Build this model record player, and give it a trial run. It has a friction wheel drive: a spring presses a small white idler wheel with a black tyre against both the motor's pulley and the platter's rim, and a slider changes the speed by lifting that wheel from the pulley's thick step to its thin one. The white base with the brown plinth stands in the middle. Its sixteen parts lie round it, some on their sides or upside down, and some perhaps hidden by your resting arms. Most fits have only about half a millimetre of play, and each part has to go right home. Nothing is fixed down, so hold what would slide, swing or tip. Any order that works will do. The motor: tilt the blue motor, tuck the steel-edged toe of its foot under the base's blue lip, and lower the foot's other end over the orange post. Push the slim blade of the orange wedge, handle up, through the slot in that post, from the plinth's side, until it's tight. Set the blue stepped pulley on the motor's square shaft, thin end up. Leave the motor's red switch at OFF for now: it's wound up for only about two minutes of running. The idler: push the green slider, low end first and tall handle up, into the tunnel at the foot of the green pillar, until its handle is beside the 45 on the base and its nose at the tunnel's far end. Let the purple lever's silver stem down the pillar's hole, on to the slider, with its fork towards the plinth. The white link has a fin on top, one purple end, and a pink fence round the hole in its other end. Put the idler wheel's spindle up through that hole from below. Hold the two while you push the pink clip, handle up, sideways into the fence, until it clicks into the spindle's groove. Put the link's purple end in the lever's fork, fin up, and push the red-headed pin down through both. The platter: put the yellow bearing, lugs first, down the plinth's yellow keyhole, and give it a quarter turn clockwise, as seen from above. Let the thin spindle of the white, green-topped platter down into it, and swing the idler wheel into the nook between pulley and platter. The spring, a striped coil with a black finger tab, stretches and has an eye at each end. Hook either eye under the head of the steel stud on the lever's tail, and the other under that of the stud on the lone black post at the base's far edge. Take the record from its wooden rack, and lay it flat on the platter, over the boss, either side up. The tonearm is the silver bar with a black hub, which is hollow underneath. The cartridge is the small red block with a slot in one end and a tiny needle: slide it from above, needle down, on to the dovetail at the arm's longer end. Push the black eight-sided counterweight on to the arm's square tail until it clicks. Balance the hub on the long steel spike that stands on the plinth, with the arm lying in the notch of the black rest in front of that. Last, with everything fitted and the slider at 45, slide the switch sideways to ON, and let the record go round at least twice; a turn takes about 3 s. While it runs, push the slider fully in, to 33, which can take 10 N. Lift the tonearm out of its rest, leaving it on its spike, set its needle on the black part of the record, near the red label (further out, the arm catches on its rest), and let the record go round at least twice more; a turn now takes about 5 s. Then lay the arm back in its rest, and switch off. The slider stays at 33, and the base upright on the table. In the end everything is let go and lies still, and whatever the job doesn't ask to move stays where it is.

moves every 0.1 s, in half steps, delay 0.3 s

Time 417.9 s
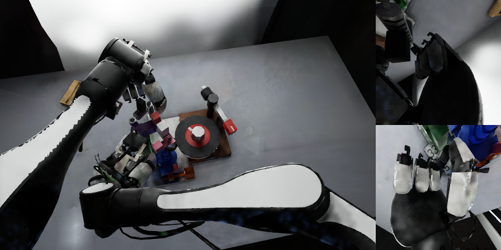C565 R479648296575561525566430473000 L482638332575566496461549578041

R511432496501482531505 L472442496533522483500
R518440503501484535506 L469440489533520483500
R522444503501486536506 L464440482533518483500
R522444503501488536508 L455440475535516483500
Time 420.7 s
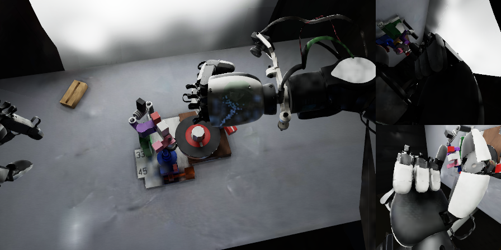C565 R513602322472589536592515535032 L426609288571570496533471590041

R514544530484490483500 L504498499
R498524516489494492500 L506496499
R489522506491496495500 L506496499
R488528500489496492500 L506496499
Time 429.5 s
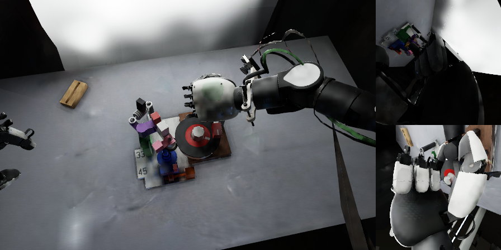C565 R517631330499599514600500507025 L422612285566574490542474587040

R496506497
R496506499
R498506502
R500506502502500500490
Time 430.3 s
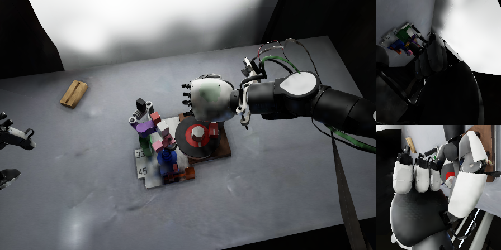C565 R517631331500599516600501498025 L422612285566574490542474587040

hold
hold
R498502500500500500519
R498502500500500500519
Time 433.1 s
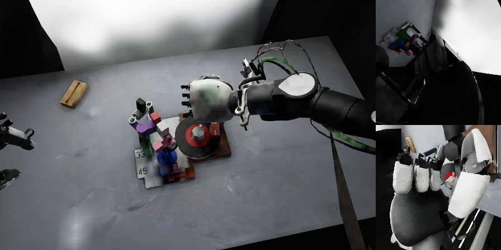C565 R516632331500599516600501498033 L422612285566574490542474587040

hold
hold
hold
hold
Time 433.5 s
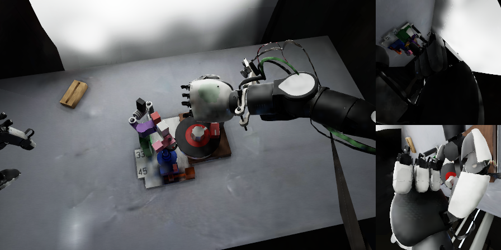C565 R516632331500599516600501498033 L422612285566574490542474587040

hold
hold
hold
hold
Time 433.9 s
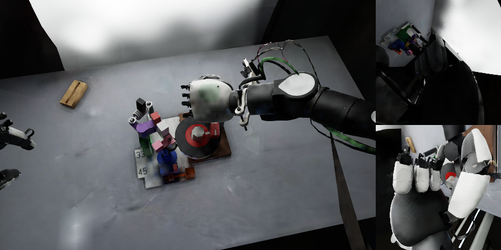C565 R516632331500599516600501498033 L422612285566574490542474587040

hold
hold
hold
hold
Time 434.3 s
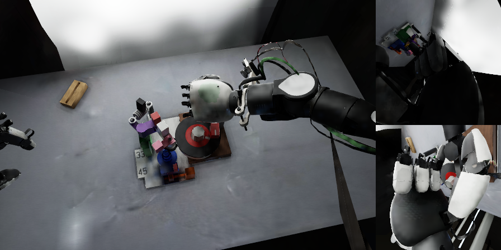C565 R516632331500599516600501498033 L422612285566574490542474587040

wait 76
R500482500 L520512501495488491500
R502464502 L540524502492474485500
R499448492508496503500 L557534499489470480491
R503444482511492506500 L565536496487472478491
R505468452515482506494 L561534499489472478488
R510488433519476507494 L561534499489472478492
R511504443507484505500 L545524495492484485500
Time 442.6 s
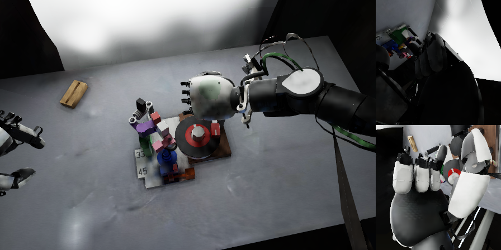C565 R516627329499598517600501499033 L427616286573568500523475594037

R515512440507484505491 L549524495493484483493
R512506437517480507491 L546526501493476483494
R512510445505486505494 L541520498492484487500
R509512439505484505491 L551524496492486485494
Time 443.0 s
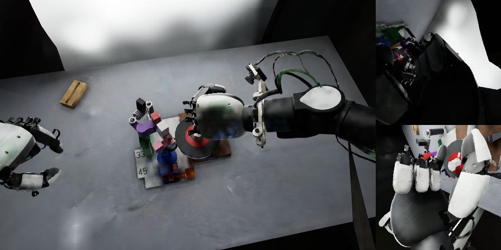C565 R516622320491595530599505514032 L435621287580560511504478597027

R508506434517478507492 L550526504493476481494
R508510447507484505495 L543518498494484485500
R505516440505482505492 L553522496494486485494
R502514436515478506493 L552524502493476483495
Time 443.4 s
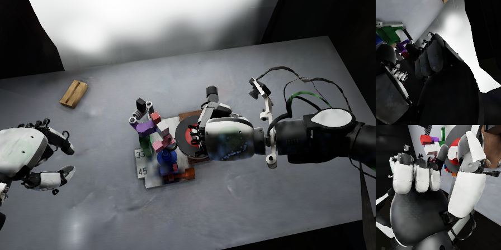C565 R516622312483591538596507526023 L439624288582554520489481598021

R504514448508484503500 L544516503494486485500
R498530445508482503500 L555518500495488483500
R490534444517476509500 L550526504493476481500
R487562452515472508492 L560528505493470479489
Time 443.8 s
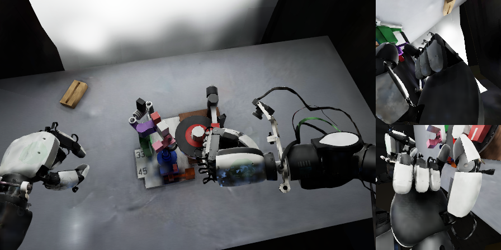C565 R516623301473585546591508540011 L445629289581548533470487594014

R483580467513470508492 L572530503493474477489
R485588490515472508500 L572530503493474477500
R488590500517472509500 L566530506493474479500
R490564498510482503500 L548518505496484485500
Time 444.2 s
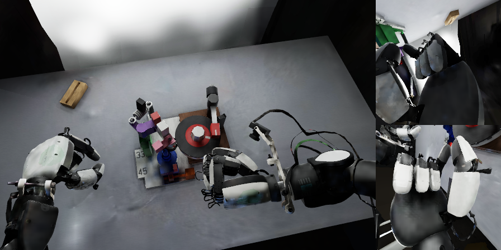C565 R515630291459576550582506557002 L453634290580540546452497587003

R490562497510482503500 L548518505496484485500
R488562498513478508500 L550524506493476483500
R490560500509486505500 L556530506493470481500
R487550494 L566528508493474481500
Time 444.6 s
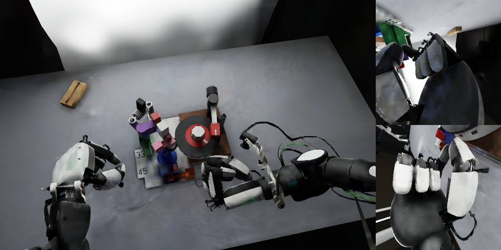C565 R513643291448568551571502570000 L463639290576532557438508578000

R485524490 L550520506496484487500
R491510493 L540516506498488490500
R497502495 L532520505498488490500
R500500500 L525520506497486491500
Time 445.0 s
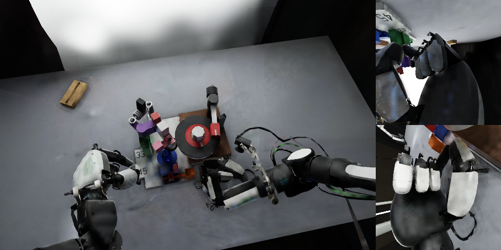C565 R512652292443564551566499575000 L471645291567528569426519564000

L521512505497492495500
L518512503
L510512503
L504516501
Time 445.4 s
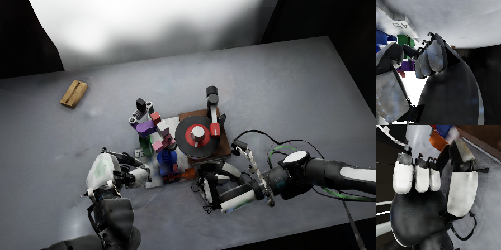C565 R510653291442564550566500575000 L475648292562526574422525557000

L504518501
L504520499
L504518499
L504512499
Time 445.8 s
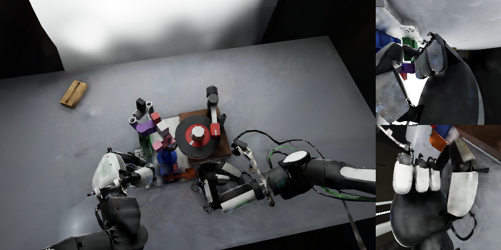C565 R510653291442564550566500575000 L477649293562525575422526556000

L502508498
L500504498
hold
hold
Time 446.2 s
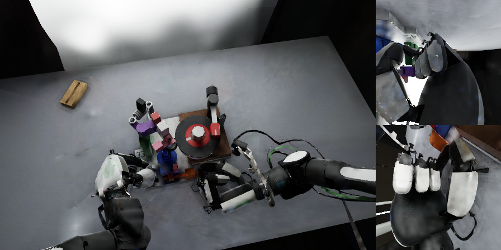C565 R510653291442564550566500575000 L478652293562525575421526556000

hold
hold
hold
hold
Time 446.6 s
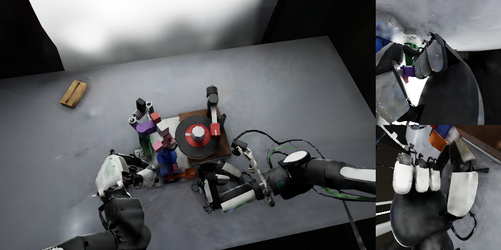C565 R510653291442564550566500575000 L478652293562525575421526556000

hold
hold
hold
hold
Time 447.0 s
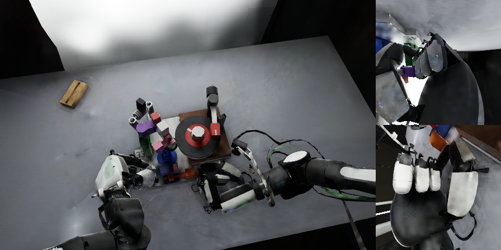C565 R510653291442564550566500575000 L478652292562525575421526556000

hold
hold
hold
hold
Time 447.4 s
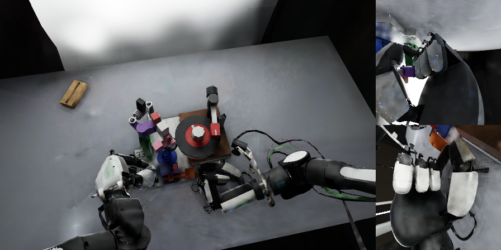C565 R510653291442564550566500575000 L478652292562525575421526556000

hold
hold
hold
hold
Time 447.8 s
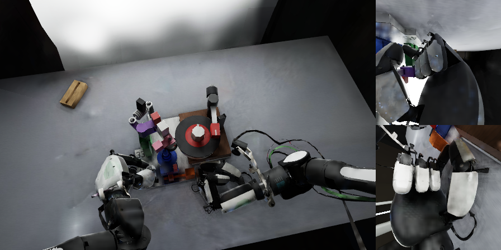C565 R510653291442564550566500575000 L478652292562525575421525556000

hold
hold
hold
hold
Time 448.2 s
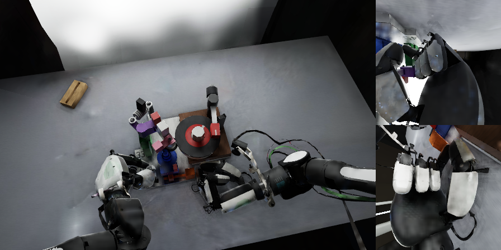C565 R510653291442564550566500575000 L478652292562525575421526556000

hold
hold
hold
hold
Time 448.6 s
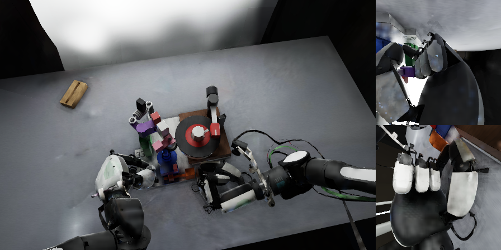C565 R510653291442564550566500575000 L478652292562525575421526556000

hold
hold
hold
hold
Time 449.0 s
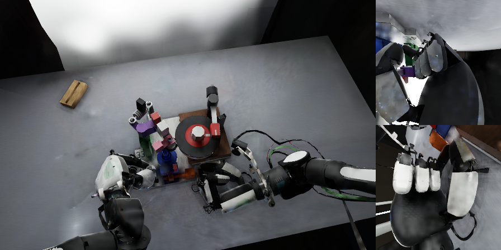C565 R510653291442564550566500575000 L478652292562525575421525556000

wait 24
R496500499
R490498500
R488498500
R488498498
R488498498
R488498498
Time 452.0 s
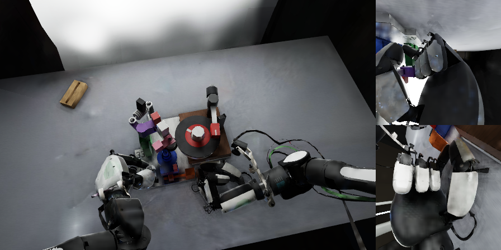C565 R510653291442564550566500575000 L478652292562525575421525556000

R488498498
R486500498
R486500496
R484500496
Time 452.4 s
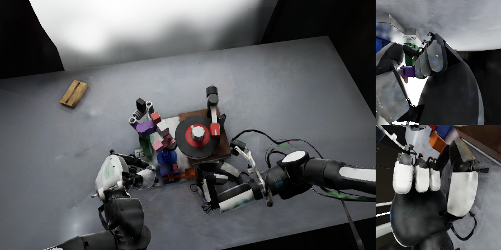C565 R509653291443564551566500575000 L478652292562525575421525556000

R484498496
R483498495
R500500500
hold
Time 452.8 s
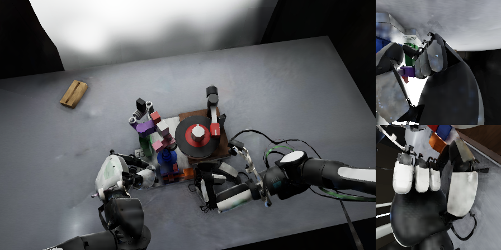C565 R508653291443565551566499575000 L478652292562525575421525556000

hold
R496500497
R496500497 L504500503
R496500497 L510498503
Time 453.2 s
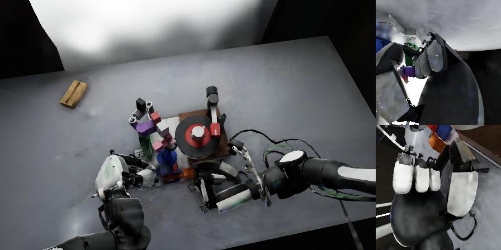C565 R508653291443565551566499575000 L478652292562525575421525556000

R496500497 L512498504
L514500504
L512500504
L512500504
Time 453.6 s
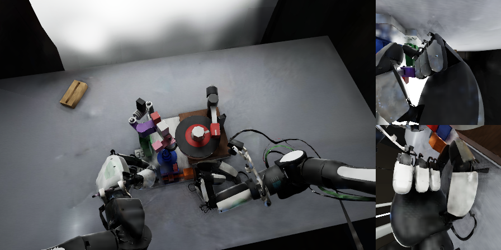C565 R508653291443564551566499575000 L478653292562526574421525556000

L512500504
L512500504
L510498503
L506498503
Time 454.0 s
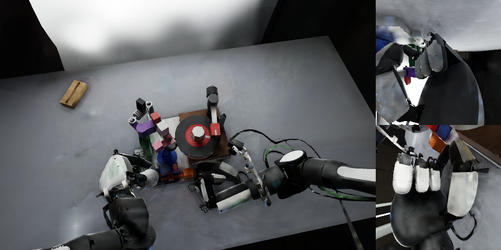C565 R508653291443564551566499575000 L480653293562526574421525556000

L504498503
L504498503
L504498503
L504498503
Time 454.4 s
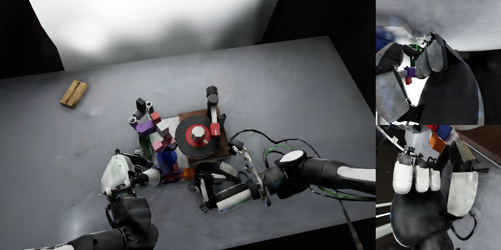C565 R508653291443564551566499575000 L481653293561526575421525556000

hold
hold
hold
R496500499 L504500501
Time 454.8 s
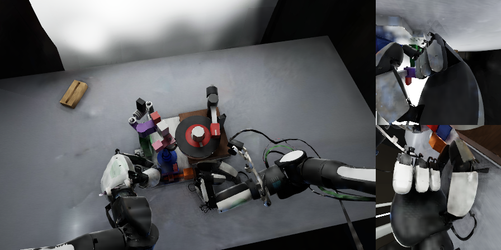C565 R508653291443564551566499575000 L480653293561526575421525556000

R492500499 L508500501
R488500498 L510500502
R486500498 L512500502
R482500497 L514498502
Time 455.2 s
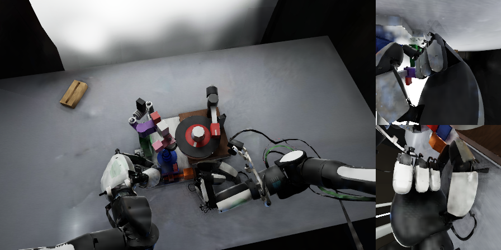C565 R508653291443564551566499575000 L480653293561526575421525556000

R480498497 L516498500
R479500495 L518500501
R475500494 L522500501
R471500494 L524498502501504494500
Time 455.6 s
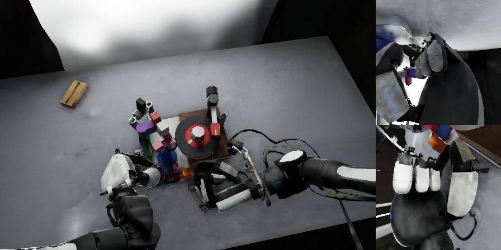C565 R508653291443565551566499575000 L480653294560527575420524555000

R469498493 L526498502501504494500
R465500491 L528498502501504494500
R463500490 L530498503501504494500
R459500490 L534498503501506494500
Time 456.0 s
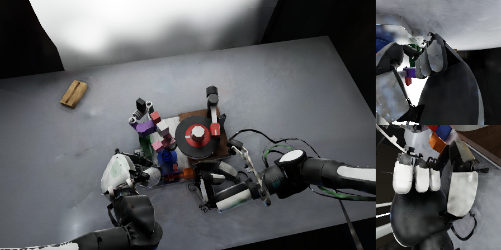C565 R508653292443565551566498575000 L480653294559528576419524554000

R457500489 L536498501501506494500
R500500500500500500500 L500500500500500500500
R500500500 L500500500
R494500499 L504500501
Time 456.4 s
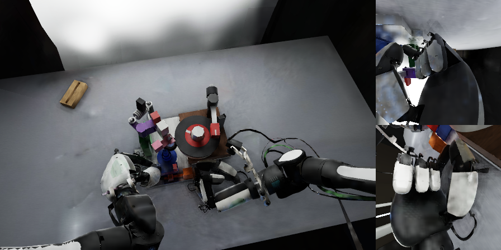C565 R508653292443565551566498575000 L480653294557528577418522552000

R494500499 L506500501
R494500499 L506500499
R500500500 L507500495501506496500
R506502503 L503498490501510492500
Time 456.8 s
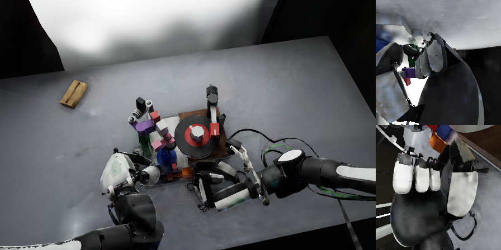C565 R507653292443565551566498575000 L479653295557528577418522552000

R506502501 L502498490499508492500
R508502501500502500500 L502500490
R510500503 L499502492
R508498503 L499502494
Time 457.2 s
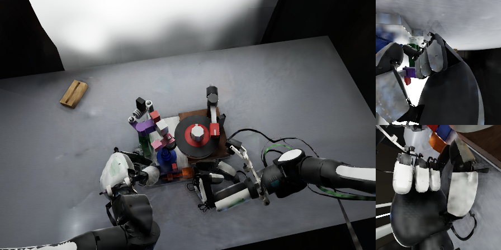C565 R507653292443565551566498576000 L480653295560525576420524555000

R507498505 L499502494
R507498505 L499502494
R507498505 L499504496
R507498505 L500502498
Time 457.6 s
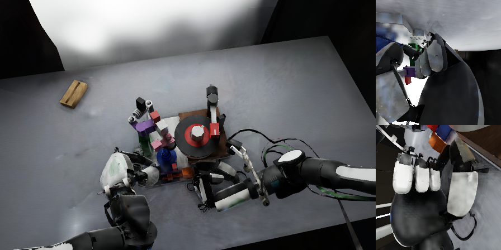C565 R507653292443564551566499575000 L480653294561525575421525556000

R507498505
R505500505
R504500503
hold
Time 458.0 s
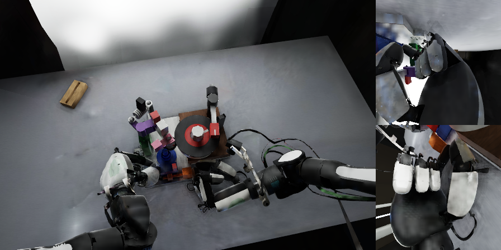C565 R507653292443564551566499575000 L480653294561525575421525556000

hold
hold
hold
hold
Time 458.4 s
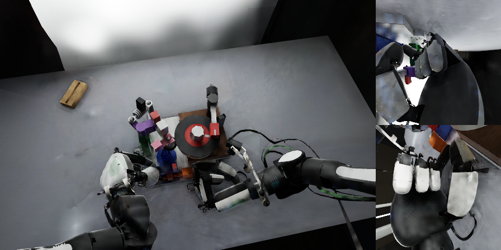C565 R508653292443564551566499575000 L480653294561525575421525556000

hold
hold
hold
hold
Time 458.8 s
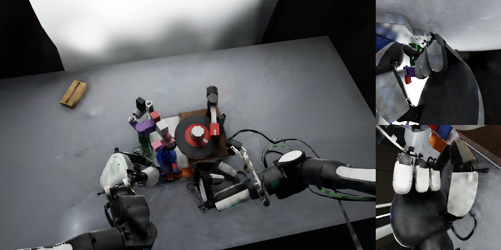C565 R508653292443564551566499575000 L480653294561525575421525556000

hold
hold
hold
hold
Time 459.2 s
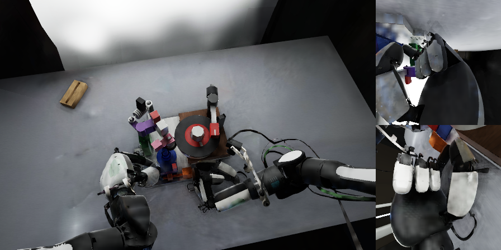C565 R508653292443564551566499575000 L480653294561525575421525556000

hold
hold
hold
hold
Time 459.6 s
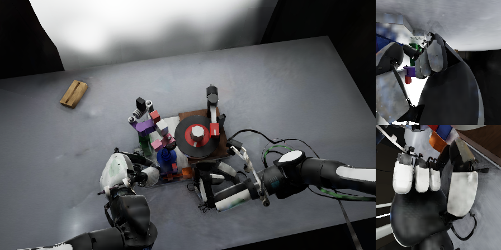C565 R508653292443564551566499575000 L480653294561525575421525556000

hold
hold
hold
hold
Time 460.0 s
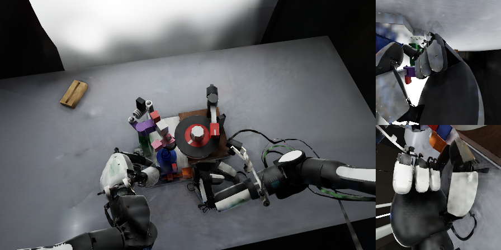C565 R508653292443564551566499575000 L480653294561525575421525556000

hold
hold
hold
hold
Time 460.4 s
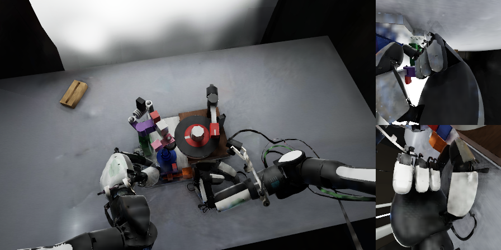C565 R508653292443564551566499575000 L480653294561525575421525556000

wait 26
R514500502 L484494496
R530498503498500502500 L471488494
R535480507494502497514 L468452495506504501514
R536464514493504491506 L465422501514508504506
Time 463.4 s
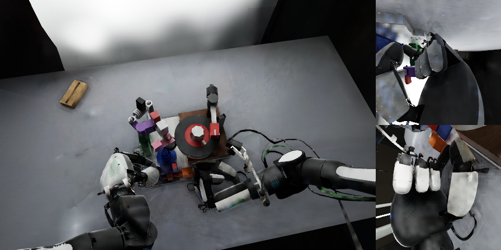C565 R508653291443564551566499575000 L480652294562525575421526556000

R543460525491508482506 L467420505523514506500
R547464534487510476506 L471432506527520506500
R552466544490516472510 L474452500525524510506
R549464548492518472510 L472464496523524512506
